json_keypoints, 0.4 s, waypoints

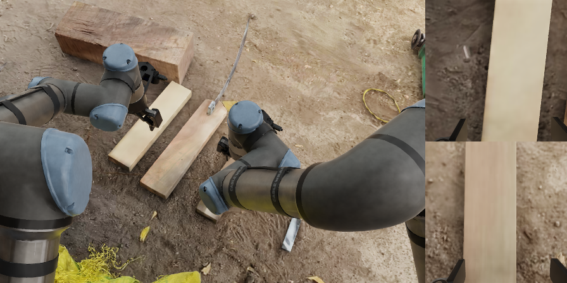R 600 -188 67, 16 -12 -98, -53 -84 2, 88. L 736 105 74, 10 -7 -99, -44 -90 2, 87. Camera -18 -7 1160, 54 -8 -84, -4 -100 7
{"right": {"points": [580.7, -173.5, 184.5, 628.3, -142.7, 65.8, 570.8, -233.6, 67.9]}, "left": {"points": [723.7, 114.0, 193.2, 712.3, 57.1, 75.2, 759.9, 153.4, 73.1]}}

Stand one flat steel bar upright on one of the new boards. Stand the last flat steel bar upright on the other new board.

{"right": {"points": [540.4, -272.9, 195.2, 538.2, -216.9, 76.3, 486.8, -311.3, 81.5]}, "left": {"points": [653.2, 208.6, 199.1, 609.8, 157.0, 86.2, 620.5, 264.1, 84.5]}}
